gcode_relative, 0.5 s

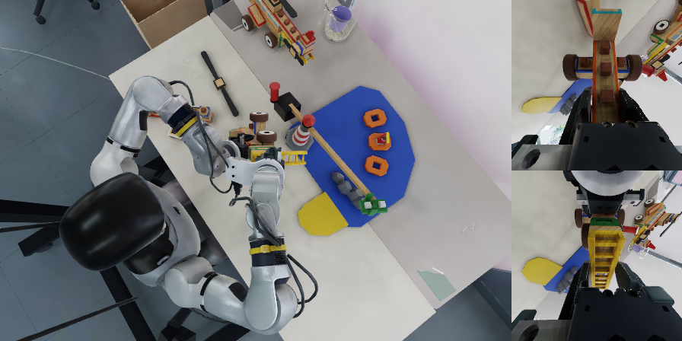R 303 -40 245, 44 34 -83, 55 63 55, 31. L 299 43 154, 68 3 -73, 55 64 53, 31. Camera 177 -135 900, 11 15 -98, 78 -63 0

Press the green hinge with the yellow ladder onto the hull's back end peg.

T1 G91 G1 X3.8 Y6.1 Z6.6 A0.0 B0.0 C0.0 S0.0
T2 G91 G1 X0.7 Y0.5 Z0.6 A0.0 B0.0 C0.0 S0.0
